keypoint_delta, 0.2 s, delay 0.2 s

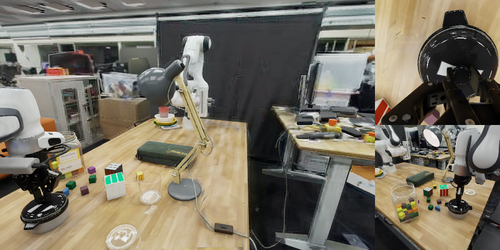R -450 401 485, 0 100 0, -100 0 2, 27. Camera 493, 0 30 95, 100 -2 0

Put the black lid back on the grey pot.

R501506500472500500527500499
